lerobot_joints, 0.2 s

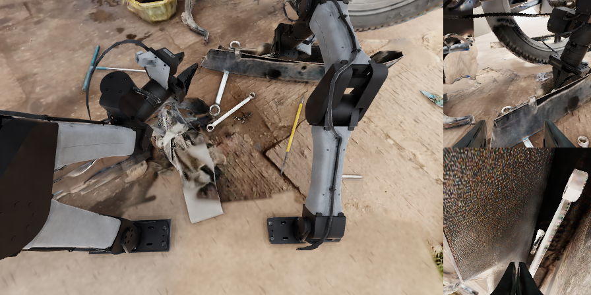R joints -2 151 148 -65 -16 88, 586 -210 88, 36 26 -90, -93 -1 -37, 3. L joints -12 99 33 70 28 8, 412 71 230, 77 -64 5, -63 -76 -16, 42. Camera 55 1 598, 33 -3 -94, -3 -100 2
{"right_j1.pos": -1.6, "right_j2.pos": 151.2, "right_j3.pos": 148.0, "right_j4.pos": -65.3, "right_j5.pos": -15.5, "right_j6.pos": 88.2, "right_grip.pos": 3, "left_j1.pos": -11.9, "left_j2.pos": 99.4, "left_j3.pos": 33.0, "left_j4.pos": 69.8, "left_j5.pos": 27.9, "left_j6.pos": 7.6, "left_grip.pos": 43}

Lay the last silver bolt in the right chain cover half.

{"right_j1.pos": -1.9, "right_j2.pos": 153.9, "right_j3.pos": 150.4, "right_j4.pos": -66.0, "right_j5.pos": -15.5, "right_j6.pos": 90.1, "right_grip.pos": 0, "left_j1.pos": -11.9, "left_j2.pos": 99.4, "left_j3.pos": 33.0, "left_j4.pos": 69.8, "left_j5.pos": 27.9, "left_j6.pos": 7.6, "left_grip.pos": 43}
